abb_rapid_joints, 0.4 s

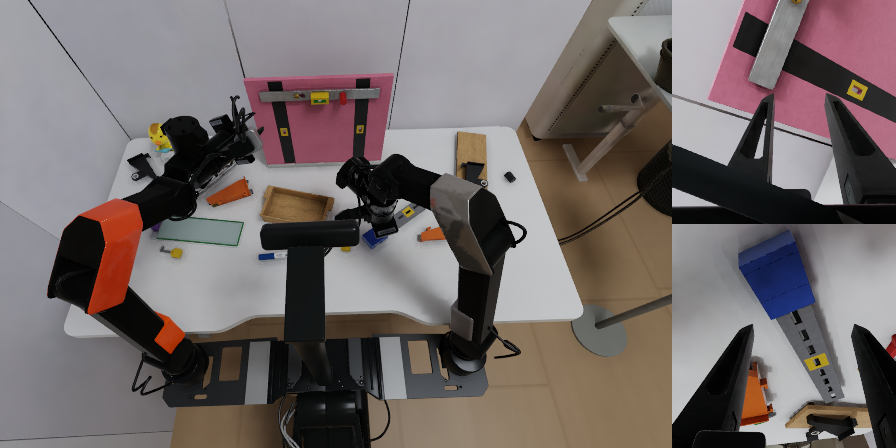R joints 43 108 -88 61 -14 -63, 266 -144 73, 22 -7 -97, 95 25 20, 61. L joints -23 94 -64 -24 -11 60, 422 122 262, 82 -55 -16, -41 -38 -82, 32. Camera -147 -32 806, 49 -1 -87, -5 -100 -1
T_ROB_R: MoveAbsJ [43.4,107.8,-87.6,60.8,-13.9,-62.5], vmax, fine, tool0;
T_ROB_R: g_MoveTo 61.0;
T_ROB_L: MoveAbsJ [-22.7,93.7,-64.4,-23.9,-10.9,59.6], vmax, fine, tool0;
T_ROB_L: g_MoveTo 32.5;

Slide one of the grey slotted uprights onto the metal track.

T_ROB_R: MoveAbsJ [44.5,115.3,-94.7,70.1,-17.3,-79.8], vmax, fine, tool0;
T_ROB_R: g_MoveTo 61.4;
T_ROB_L: g_MoveTo 33.5;
